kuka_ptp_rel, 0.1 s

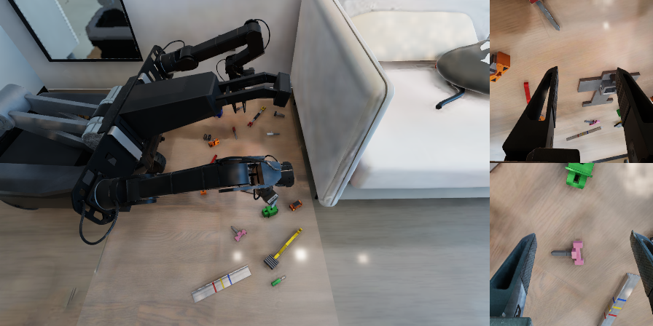R joints 31 72 -54 -9 -24 -36, 343 -212 188, 13 14 -98, 68 -74 -1, 73. L joints 15 84 -13 -62 -35 -81, 218 323 145, 16 -33 -93, 97 -12 20, 43. Camera 287 -663 980, -2 61 -79, 100 5 1

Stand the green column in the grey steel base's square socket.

R: PTP_REL {A1 2.22, A2 4.72, A3 -3.51, A4 -0.35, A5 -1.35, A6 -2.83}
R: GRIP(71.9)
L: PTP_REL {A1 0.86, A2 5.90, A3 -0.82, A4 -4.51, A5 -2.05, A6 -5.67}
L: GRIP(41.7)
